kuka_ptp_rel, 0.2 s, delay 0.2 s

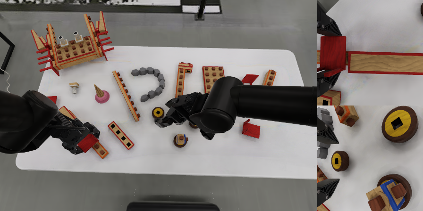R joints -87 -14 115 -81 82 -30 13, 474 77 41, 26 42 -87, -85 52 0, 73. L joints 56 151 -5 -105 -159 7 12, 352 356 27, -2 -2 -100, 75 -66 0, 65. Camera 213 86 740, 39 1 -92, 2 -100 0

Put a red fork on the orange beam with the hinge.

R: GRIP(73.3)
L: PTP_REL {A1 0.64, A2 -0.07, A3 -0.02, A4 0.26, A5 -0.06, A6 0.06, A7 -0.12}
L: GRIP(24.4)
